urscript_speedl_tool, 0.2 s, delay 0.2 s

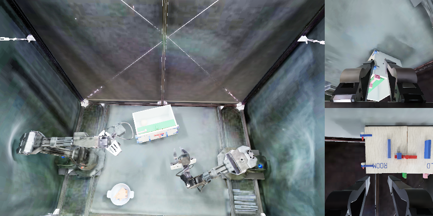R 114 1104 281, -26 25 93, -96 0 -27, 29. L -238 1032 298, 26 94 24, -69 1 72, 16. Camera 1242, 1 89 46, 100 -2 0

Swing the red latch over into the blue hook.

speedl(in_tool([0.000, 0.000, 0.000, 0.00, 0.00, 0.00]), a=5) # right
rq_move(131) # right
speedl(in_tool([0.002, 0.002, 0.003, -0.01, 0.01, 0.00]), a=5) # left
rq_move(189) # left
